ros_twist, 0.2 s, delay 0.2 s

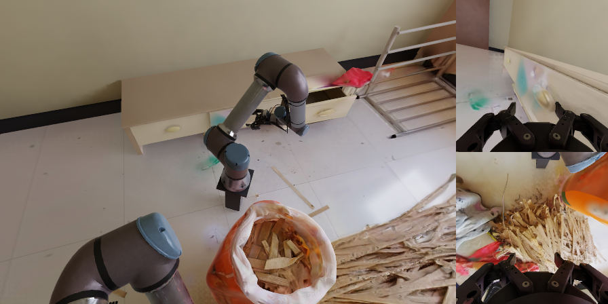R 381 -444 731, 49 1 -87, -3 100 -1, 88. L -68 918 219, -94 6 -35, -3 97 24, 88. Camera 139 -183 1349, -18 56 -81, 95 30 0

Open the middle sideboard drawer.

right_twist: {linear: {x: 0.000, y: 0.000, z: 0.000}, angular: {x: 0.00, y: 0.00, z: 0.00}}
right_gripper: {position: 0.088}
left_twist: {linear: {x: 0.030, y: -0.050, z: 0.000}, angular: {x: 0.00, y: 0.00, z: 0.00}}
left_gripper: {position: 0.088}
